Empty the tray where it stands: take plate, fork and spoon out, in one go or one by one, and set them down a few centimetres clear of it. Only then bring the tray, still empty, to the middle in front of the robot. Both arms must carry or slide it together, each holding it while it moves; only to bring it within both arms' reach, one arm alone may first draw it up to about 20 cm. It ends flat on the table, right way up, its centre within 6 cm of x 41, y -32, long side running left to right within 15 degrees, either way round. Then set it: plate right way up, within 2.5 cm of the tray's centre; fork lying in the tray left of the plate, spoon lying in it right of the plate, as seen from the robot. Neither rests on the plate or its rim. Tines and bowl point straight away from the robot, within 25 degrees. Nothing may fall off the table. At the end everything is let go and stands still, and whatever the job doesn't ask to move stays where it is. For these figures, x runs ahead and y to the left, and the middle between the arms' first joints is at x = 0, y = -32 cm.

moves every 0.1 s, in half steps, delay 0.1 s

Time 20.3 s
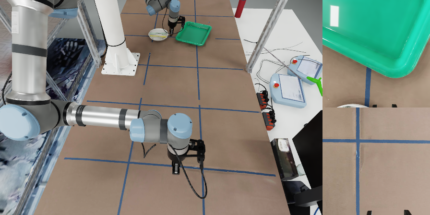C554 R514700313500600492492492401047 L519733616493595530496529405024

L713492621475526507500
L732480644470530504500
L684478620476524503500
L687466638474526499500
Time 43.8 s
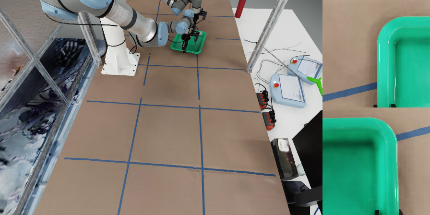C554 R545741569500600499469499405027 L568741640500600500469500405021

hold
R497492490 L496492497
R496482484 L493482491
R493474479 L488472485
R493472479502498500490 L488468483500498500490
R490478471 L485474476
R490484465 L480482470500496500490
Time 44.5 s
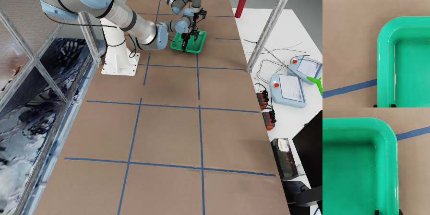C554 R544738567500600500469500405027 L566738638500600500469500405021

R487492459500496500490 L477490465
R484496456 L473496461
R484500454 L473498459500496500490
R482500452500496500490 L473500459
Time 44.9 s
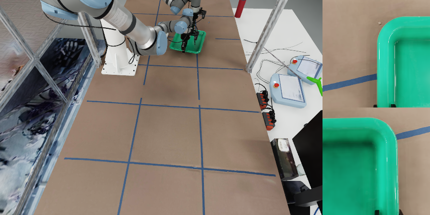C554 R542737562500600500470500405027 L564737634500600500470500405021

R482500452 L472500457500496500490
R484500454 L475500461
R484500454500496500490 L475500461500496500490
R484502454 L475500461
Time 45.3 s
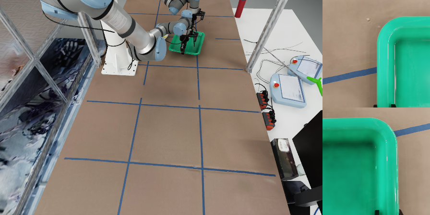C554 R540737557500600500472500404027 L561737629500600500472500404021

R484502454 L473500459500496500490
R484502454500496502490 L473500459500496500490
R484502452 L472500457500494500490
R484502452500496502490 L472500457
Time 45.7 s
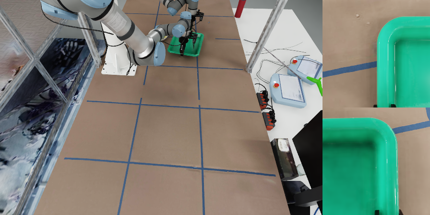C554 R539737553500600500473500404027 L558737625500600500473500404021

R484500452 L472500457
R484500454500496500490 L475500459
R484500454 L475500459500496500490
R484500454 L475500459
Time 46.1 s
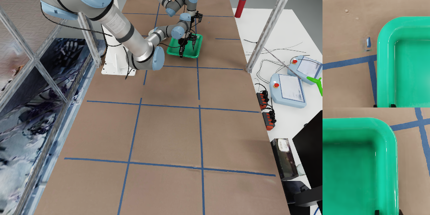C554 R537737547500600500475500403027 L555737620500600500475500403021

R484500454500496500490 L475500459
R484500454 L475498459500496500490
R484500454 L472498457
R484500452500496500490 L472500457500496500490
